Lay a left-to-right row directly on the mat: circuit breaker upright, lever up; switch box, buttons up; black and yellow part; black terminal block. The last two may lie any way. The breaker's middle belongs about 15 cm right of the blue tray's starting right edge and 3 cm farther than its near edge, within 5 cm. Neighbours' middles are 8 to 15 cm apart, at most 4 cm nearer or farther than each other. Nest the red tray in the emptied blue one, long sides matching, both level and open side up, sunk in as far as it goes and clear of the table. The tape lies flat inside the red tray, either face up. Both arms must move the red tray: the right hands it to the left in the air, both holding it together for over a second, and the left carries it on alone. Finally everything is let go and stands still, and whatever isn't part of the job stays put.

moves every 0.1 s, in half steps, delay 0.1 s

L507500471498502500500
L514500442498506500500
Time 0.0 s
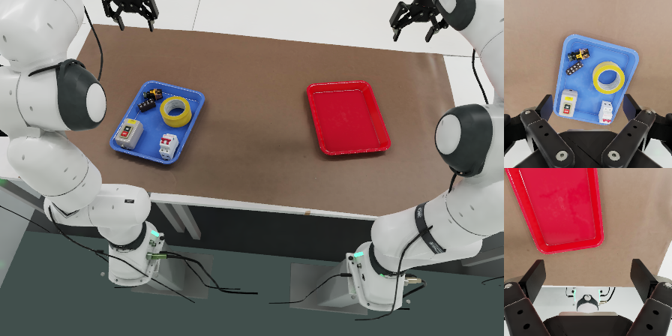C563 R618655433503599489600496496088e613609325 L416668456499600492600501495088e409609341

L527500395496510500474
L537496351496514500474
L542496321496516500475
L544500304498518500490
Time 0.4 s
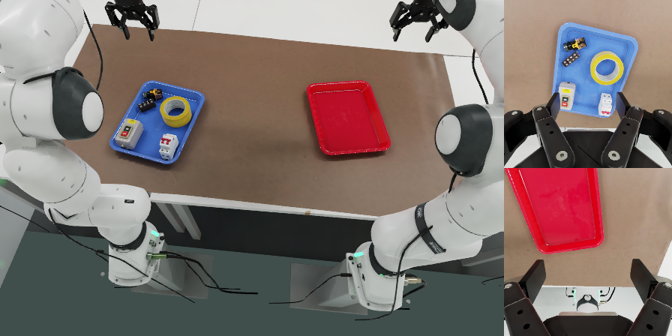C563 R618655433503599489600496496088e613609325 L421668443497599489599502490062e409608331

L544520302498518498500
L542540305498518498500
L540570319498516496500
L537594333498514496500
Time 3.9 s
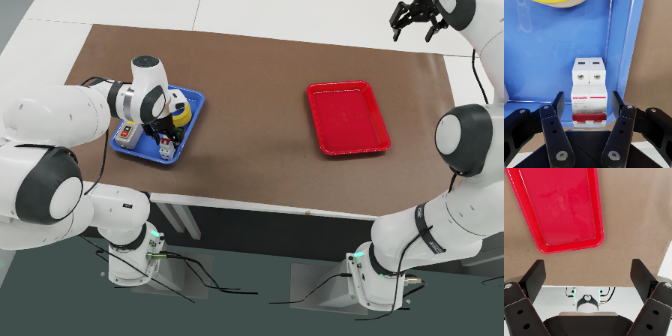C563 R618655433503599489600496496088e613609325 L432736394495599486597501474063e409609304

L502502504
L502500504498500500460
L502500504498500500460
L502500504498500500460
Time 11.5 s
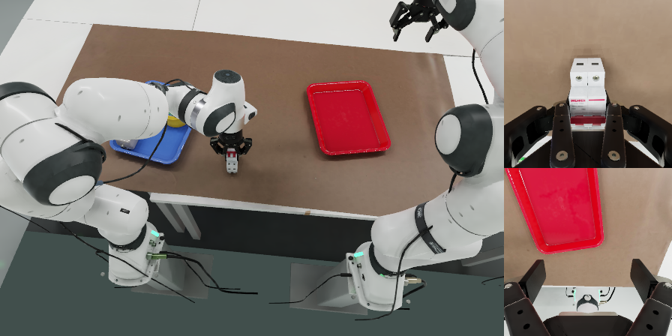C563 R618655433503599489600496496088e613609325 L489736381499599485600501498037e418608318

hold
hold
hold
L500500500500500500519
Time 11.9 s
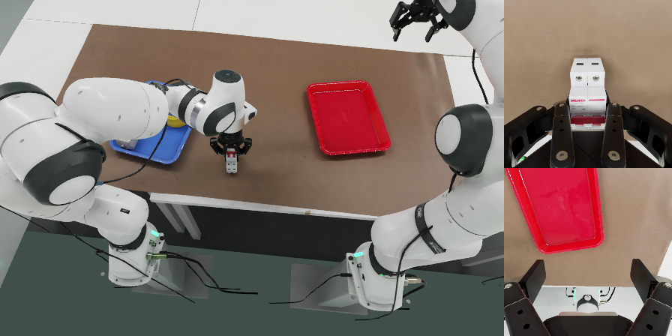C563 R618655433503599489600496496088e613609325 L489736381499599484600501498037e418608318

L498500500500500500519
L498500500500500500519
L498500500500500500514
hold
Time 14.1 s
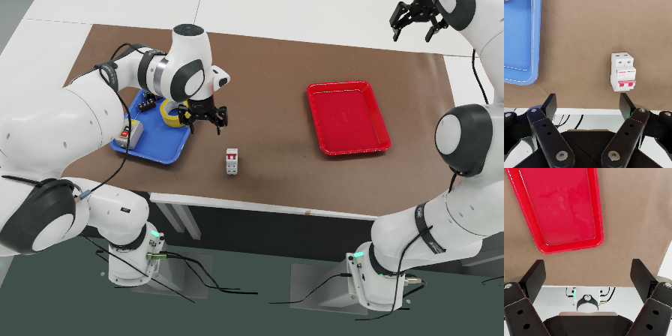C563 R618655433503599489600496496088e613609325 L463706390500599486600499492082e408611296

L319500541515516505500
L321502541514516503500
L321502541514516503500
L324508544516516502500
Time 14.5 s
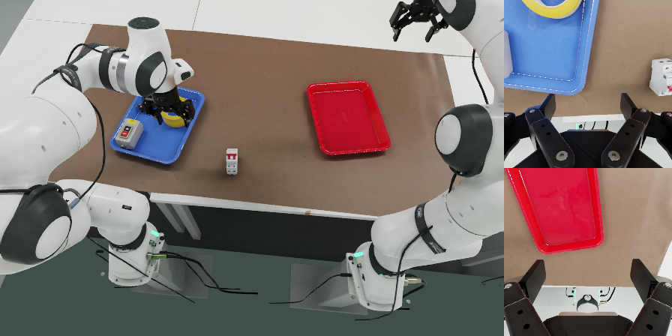C563 R618655433503599489600496496088e613609325 L437706396500599490599498485082e405613290

L326516546517516504500
L330532546515516505500
L334544543515516505500
L353572539513516505500
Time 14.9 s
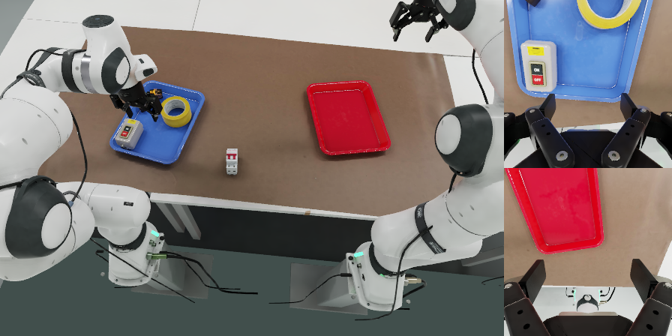C563 R618655433503599489600496496088e613609325 L415708402501600495598498480082e405613289

L369598538509514505500
L409608530505512506500
L440610522501510506500
L468578517501508508500
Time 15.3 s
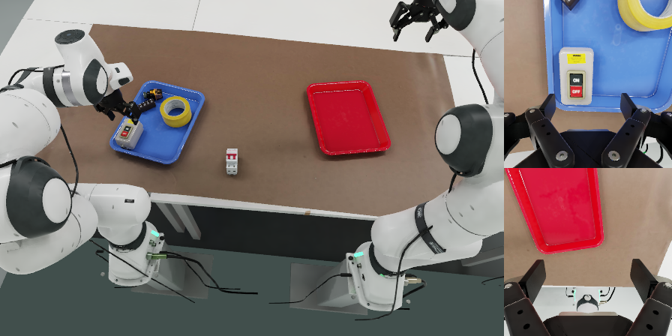C563 R618655433503599489600496496088e613609325 L397721406503600500597498476082e405611294

L479546514501508508500
L483520512501508508500
L485506510503506508500
L485502510503506508500
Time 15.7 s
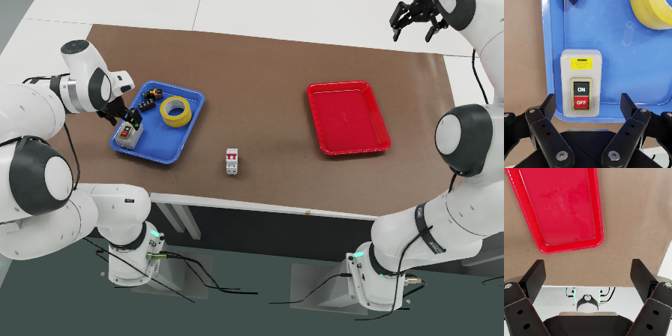C563 R618655433503599489600496496088e613609325 L397727406502600499597498476082e404610299

L485502510503506508500
L489504507503504506500
L492504505
L496504502
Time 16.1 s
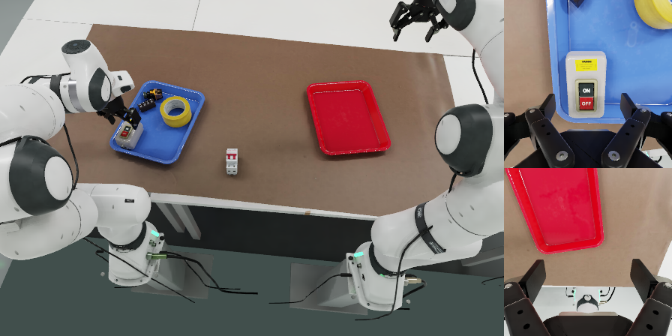C563 R618655433503599489600496496088e613609325 L395726408499600501596501473082e404610300

L498506500
L500506500
L502504500
L504502500
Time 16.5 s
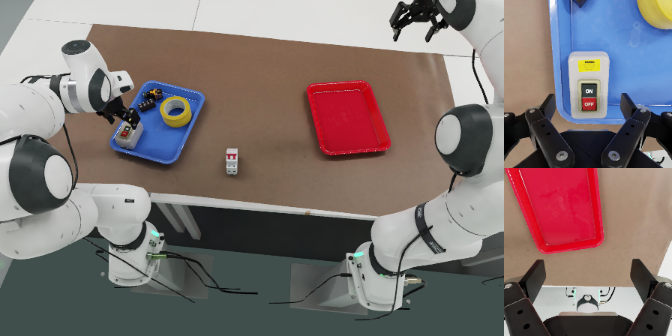C563 R618655433503599489600496496088e613609325 L394727408499600501596501473082e404610300

hold
hold
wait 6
L500518500
L500538500
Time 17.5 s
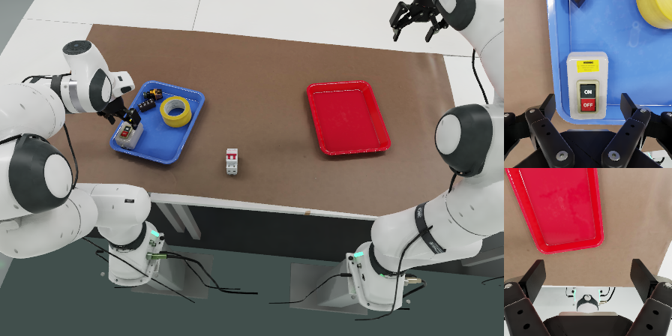C563 R618655433503599489600496496088e613609325 L395727408499600501596501473082e404609301

L500552500
L500560498
L500554500
L500546502
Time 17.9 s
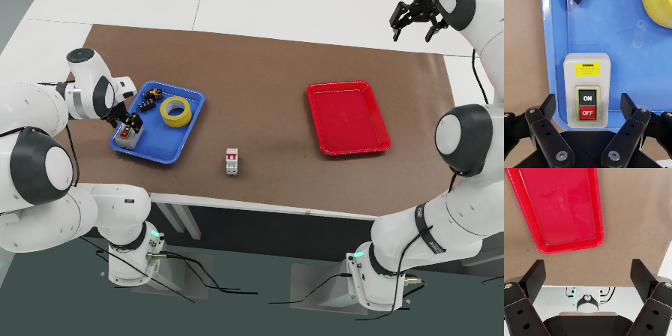C563 R618655433503599489600496496088e613609325 L395734407499600501596501473082e404609304

L500530502
L500516502
L498508502
L498502502
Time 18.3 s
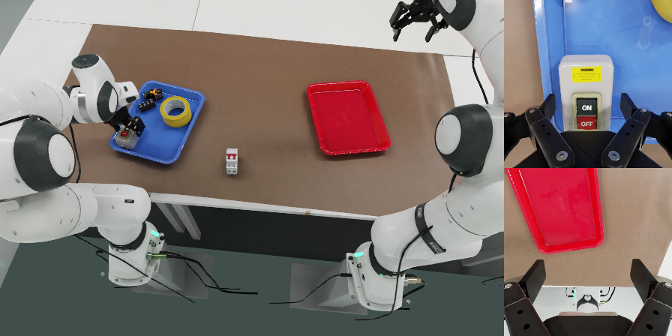C563 R618655433503599489600496496088e613609325 L395738408499600501596501473082e404608308

L498500502500500500460
L498500500500500500460
L498500500498500500460
L500502500498500500460
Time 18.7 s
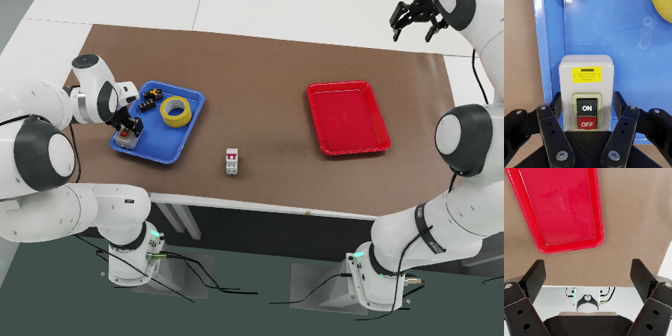C563 R618655433503599489600496496088e613609325 L395738408499600501596501473060e404608308

L500502500498500500460
L500502500498500500460
L500502500498500500460
hold
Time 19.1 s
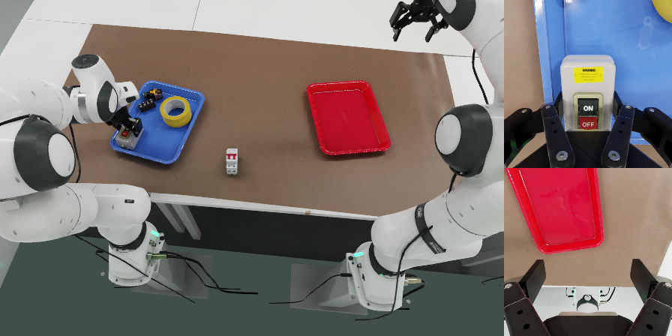C563 R618655433503599489600496496088e613609325 L395738408499600501596501473060e404608308

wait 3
L500474500
L500446500
L500406502
L501368506
L502362504508502499490
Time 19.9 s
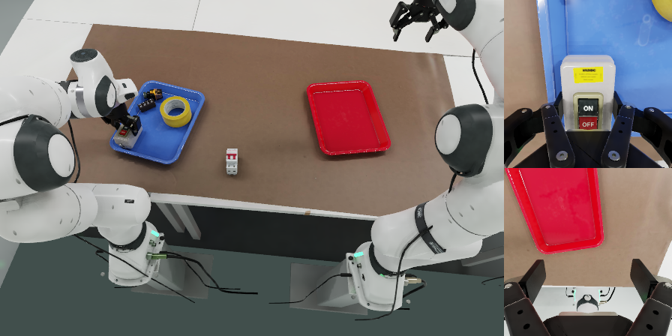C563 R618655433503599489600496496088e613609325 L394732408499600496596500473060e404608306

L506368499510502499490
L507406493510502499490
L509440491508502499490
L509466491506502499490
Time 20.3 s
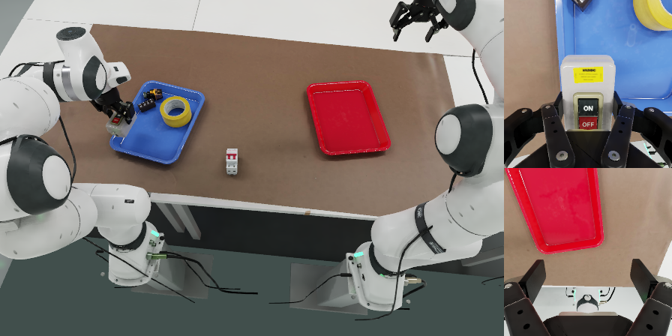C563 R618655433503599489600496496088e613609325 L394719409499600498596500473060e404610299

L509476493
L509478493506502501490
L508478495506502501490
L508478495506500499490
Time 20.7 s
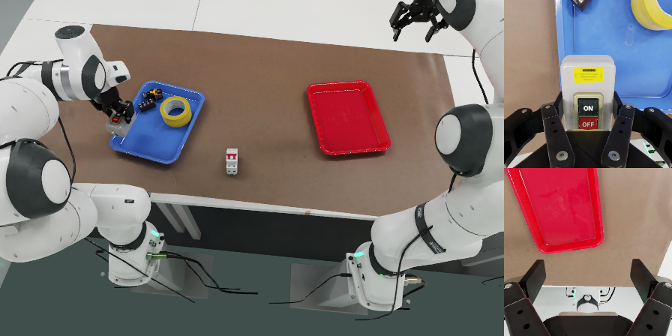C563 R618655433503599489600496496088e613609325 L394718409499600498596501473060e404610297

L503482494
L501488492
L501496494
L499504494
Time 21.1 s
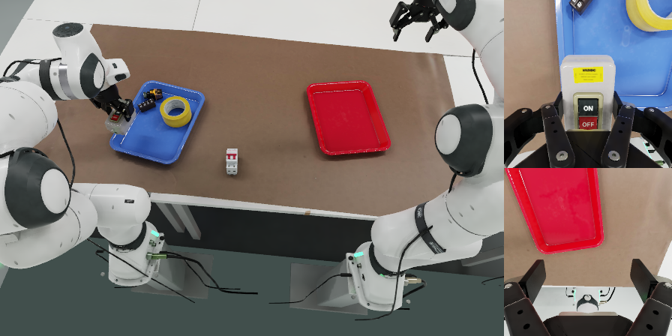C563 R618655433503599489600496496088e613609325 L395715408499600500596501472060e404611295

L500508496
L500508498
L498506502
L498502504
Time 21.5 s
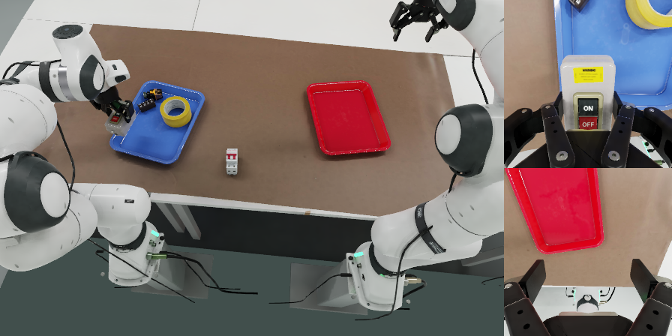C563 R618655433503599489600496496088e613609325 L395716407499600500596501473060e404612294

L499500506
L501500506
L503500506
L503502506
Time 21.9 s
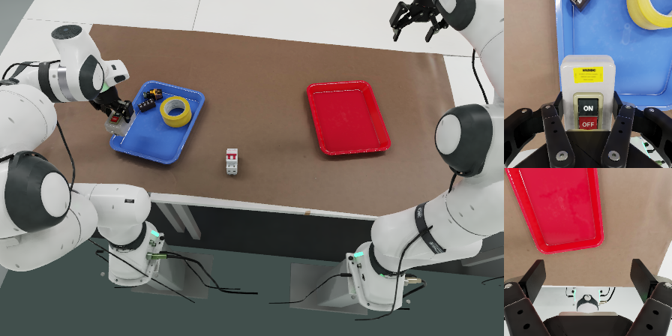C563 R618655433503599489600496496088e613609325 L395715407499600500596501474060e404612294

L500502504
hold
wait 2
L524486496
L547468491500498500490
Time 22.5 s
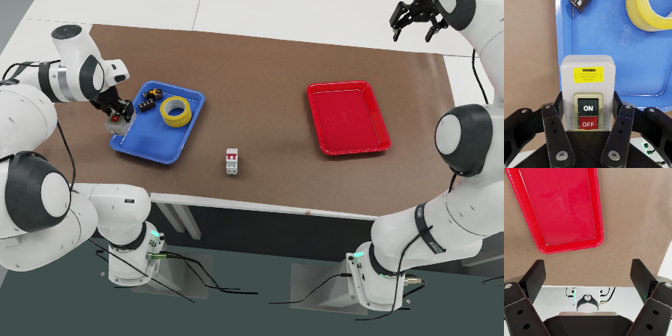C563 R618655433503599489600496496088e613609325 L395715408500600501596501473060e405612293

L594460480500496502490
L633454468498492502490
L662456457500490502490
L674464452500490500490
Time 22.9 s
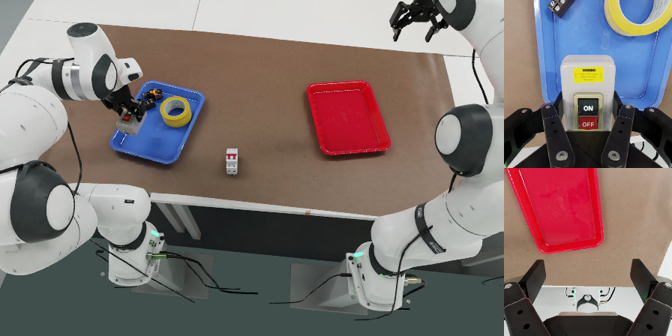C563 R618655433503599489600496496088e613609325 L412712406499600500597501476060e406613291

L676472450500490500490
L672482448500490500490
L668486450500488500490
L668486452498488500490
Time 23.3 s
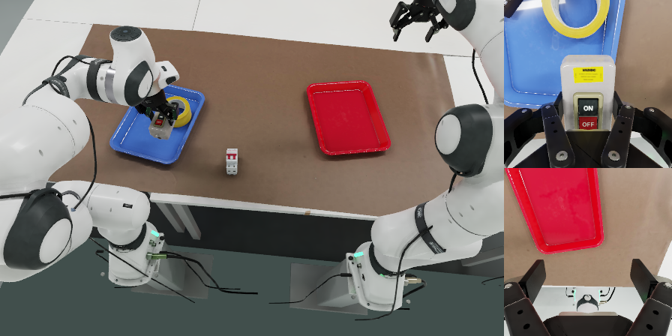C563 R618655433503599489600496496088e613609325 L439711399499600501598501481060e406614287

L670484456500488500490
L673484462498490500490
L677488466496490500490
L684492469496490498490
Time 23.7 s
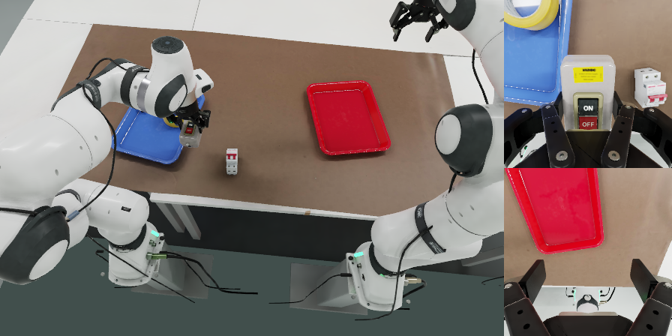C563 R618655433503599489600496496088e613609325 L460709392498600503599502486060e407614288

L688500470494488499490
L690506470494488499490
L688520470492490497490
L688530468492490497490
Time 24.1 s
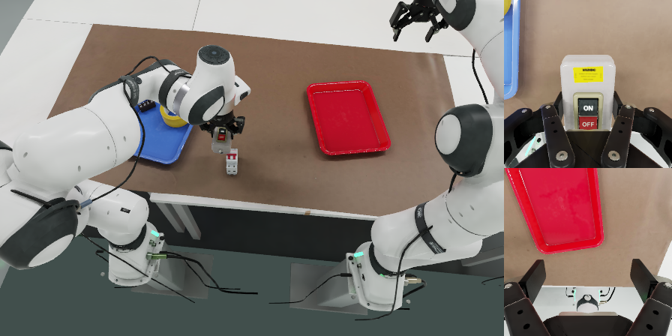C563 R618655433503599489600496496088e613609325 L489710386498600504600502492060e413611298

L666554475492490499490
L645574483494492501490
L599588500496494502490
L561594510496496502490
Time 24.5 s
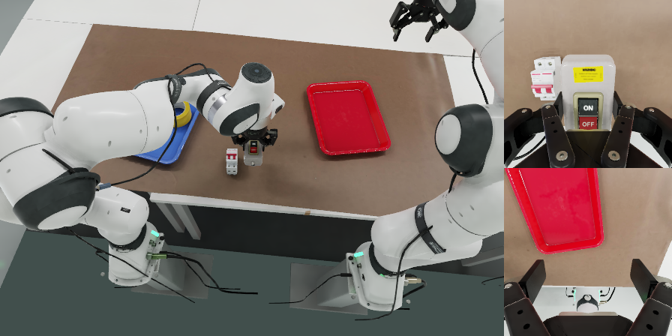C563 R618655433503599489600496496088e613609325 L511720380500600502600500497060e420609313

L532584517
L516570518
L510554515
L507544511
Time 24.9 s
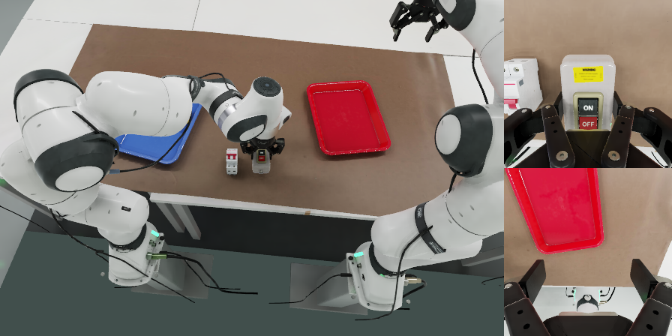C563 R618655433503599489600496496088e613609325 L515732380500600499600500498060e424609326

L503536510
L501530508
L499520508
L499514508
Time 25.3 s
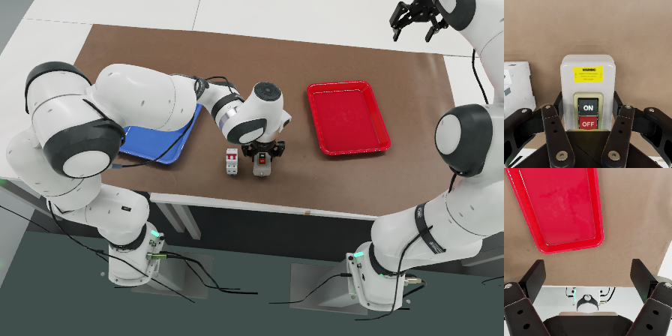C563 R618655433503599489600496496088e613609325 L515737381500600498600500498060e425610332

L499508508
L499506508
L499504508
L499504508
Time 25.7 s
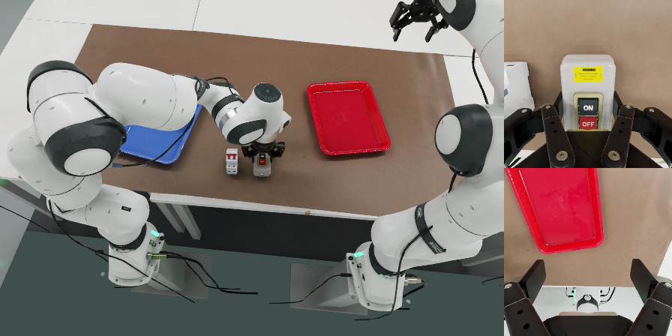C563 R618655433503599489600496496088e613609325 L515737381500600499600500498060e426610333

L499504508
L500504504
hold
hold
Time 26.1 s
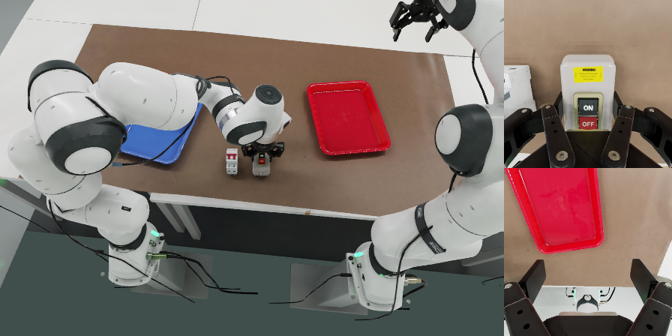C563 R618655433503599489600496496088e613609325 L515738382499600501600501498060e426610333

hold
L502498502
L502496502
L502496502
L502496502
L502496502
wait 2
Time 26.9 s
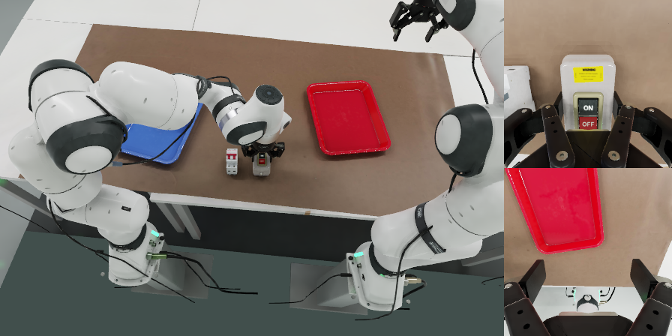C563 R618655433503599489600496496088e613609325 L515738382499600501600501498060e426610334

hold
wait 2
L498500498498500500516
L498500498498500500516
L498500498498500500516
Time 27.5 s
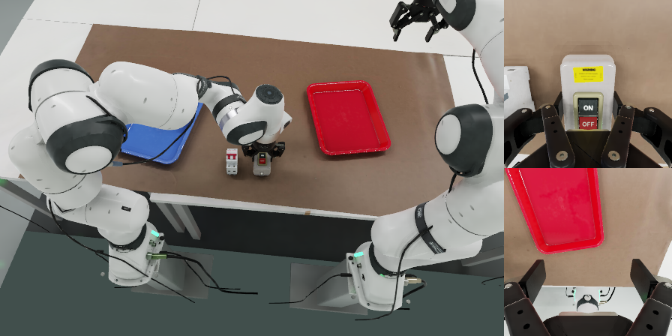C563 R618655433503599489600496496088e613609325 L516738382499600501600501498063e426610334

L498500498498500500513
L498502496
L498504496
L498504496
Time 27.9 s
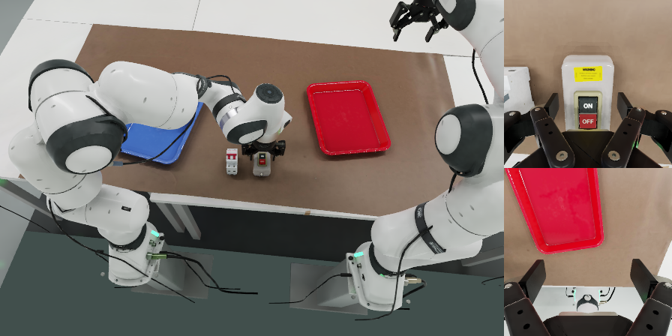C563 R618655433503599489600496496088e613609325 L515738382499600501600501498076e426610334

L500502496
L500502496
L500502496
L502502496
L502472496
L502440496
L483400512500508500500
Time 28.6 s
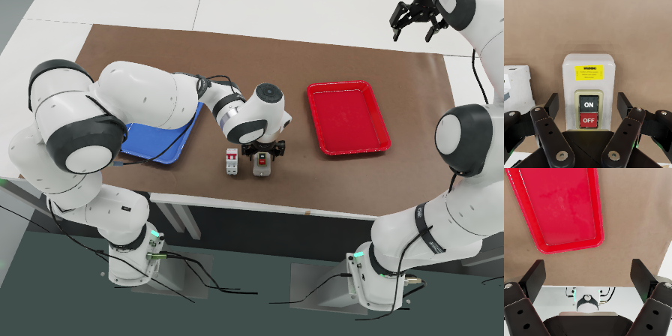C563 R618655433503599489600496496088e613609325 L516737381499600498600501498076e425610332

L463366528504514500500
L418374559508528499473
L383396578510538499473
L359434591510544499473
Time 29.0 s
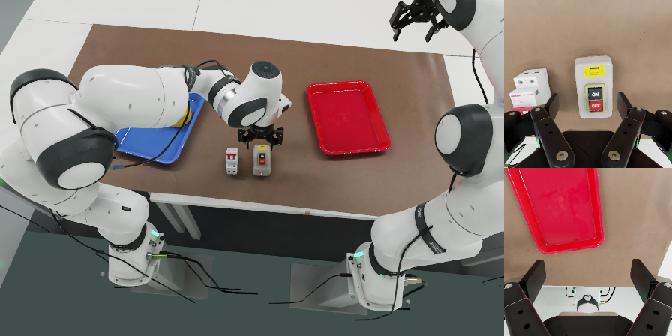C563 R618655433503599489600496496088e613609325 L511722387499600496599500488068e422608325

L347464592508548499488
L344488591506550499500
L346496588504550500500
L346498588504550500500
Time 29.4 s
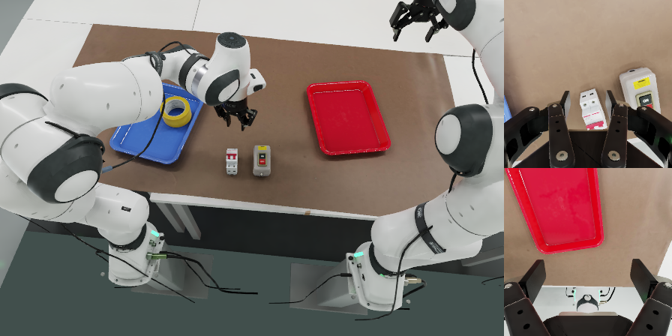C563 R618655433503599489600496496088e613609325 L490716403500600498593500462049e417607318

L347498592506550501500
L345496594508552503500
L343496597509552505500
L344498601509554505500
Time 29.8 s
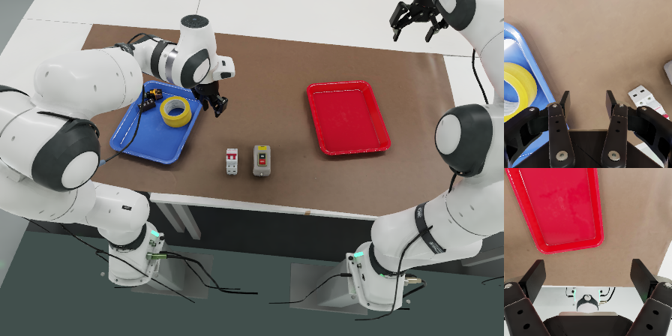C563 R618655433503599489600496496088e613609325 L469716417502600497579497439049e414607321

L346502602509554505500
L350506608507554505500
L355508616507554505500
L358516621505554506500
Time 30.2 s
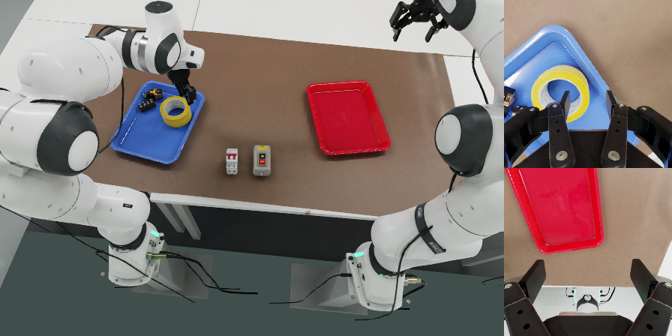C563 R618655433503599489600496496088e613609325 L445715431502600499559498419049e412607325

L358524623505554506500
L366544620505550506500
L371560616505548508500
L405572590505536508500
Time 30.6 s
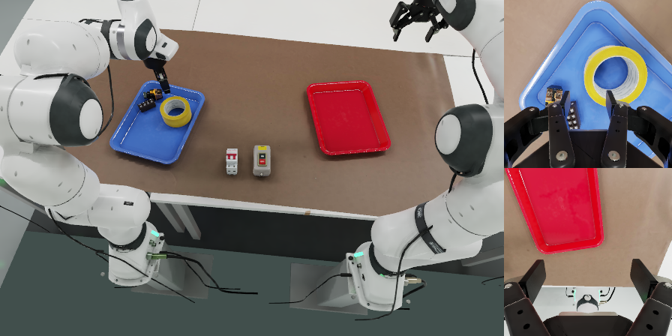C563 R618655433503599489600496496088e613609325 L422720448503600500533499405049e410609338

L434576565503526508500
L466552542503514508500
L481526528505508506500
L486502520505506506500
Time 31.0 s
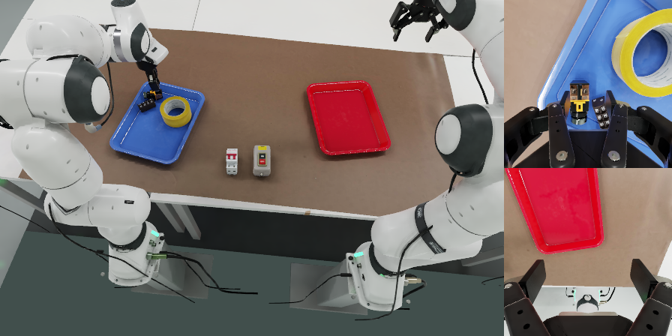C563 R618655433503599489600496496088e613609325 L416730453502600499524498403049e409611348

L488490515507504505500
L487488513507504505500
L487490511505502506500
L489492507505502506500
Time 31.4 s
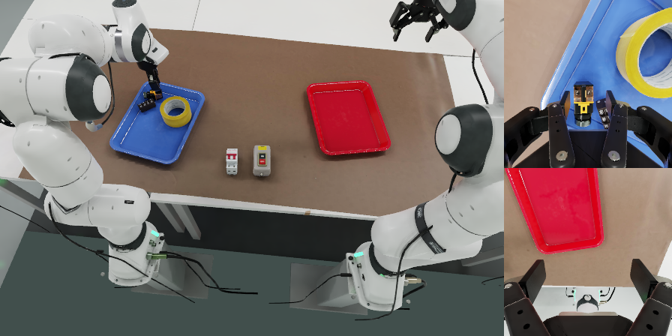C563 R618655433503599489600496496088e613609325 L415731455502600500523499403049e409612349

L492494505
L496496500
hold
L502498496
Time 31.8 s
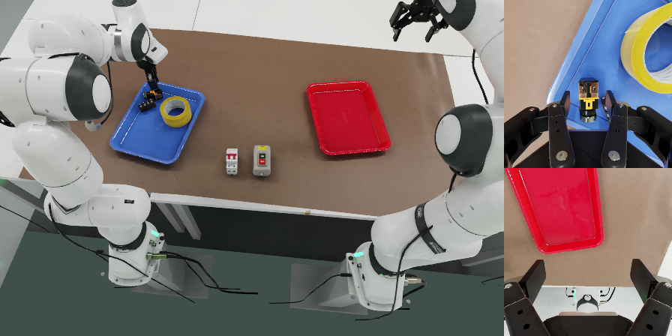C563 R618655433503599489600496496088e613609325 L414730456500600501521501402049e409612349

L502498496
L502498496
L500498496
L500500496
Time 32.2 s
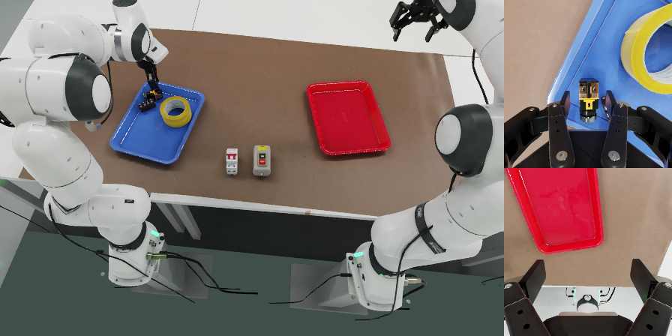C563 R618655433503599489600496496088e613609325 L414730456500600501521501402049e409612349

L500500496
L499502494
L499502494
L499526494
L499548494
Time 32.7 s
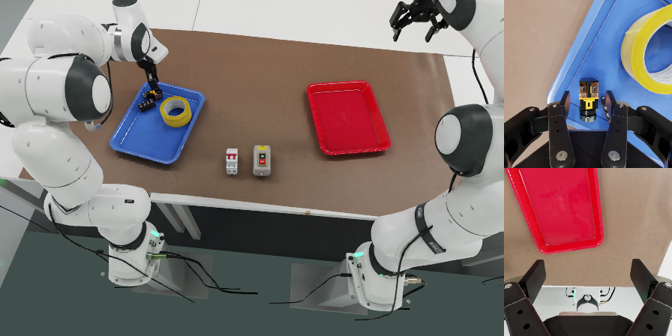C563 R618655433503599489600496496088e613609325 L414730456500600501522501402049e409612349

L500560496
L500564502
L501550508
L501536512
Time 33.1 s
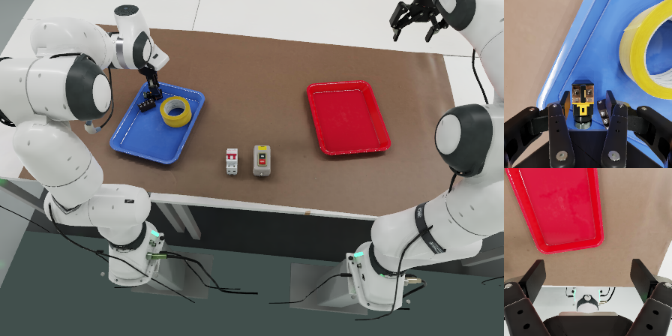C563 R618655433503599489600496496088e613609325 L414736454500600502522502402049e409612350

L501522514
L501514512
L501512512500500500460
L501512512500500500460
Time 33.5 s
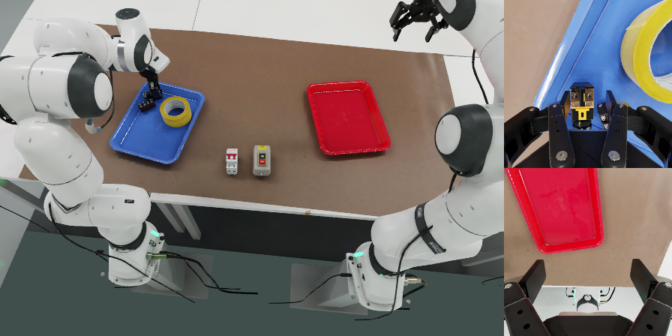C563 R618655433503599489600496496088e613609325 L414738454500600502522502402049e409612351

L501512512498500500460
L501512510498500500467
L501510510498500498469
L501510510498500498469
